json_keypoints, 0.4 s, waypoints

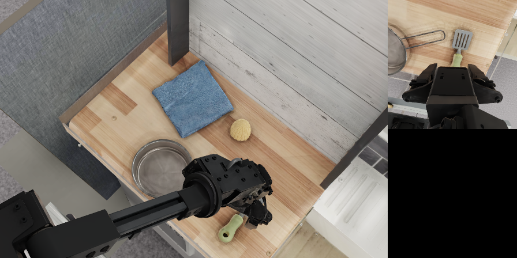R 250 -69 68, -1 1 -100, 26 -97 -1, 50. Camera 96 -132 761, 28 25 -93, 67 -74 0
{"arm": {"points": [250.9, -70.0, 188.2, 240.7, -35.3, 68.6, 258.9, -102.7, 67.9]}}

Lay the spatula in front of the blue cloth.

{"arm": {"points": [235.4, -80.5, 178.2, 230.1, -45.8, 58.5, 239.9, -113.9, 58.0]}}
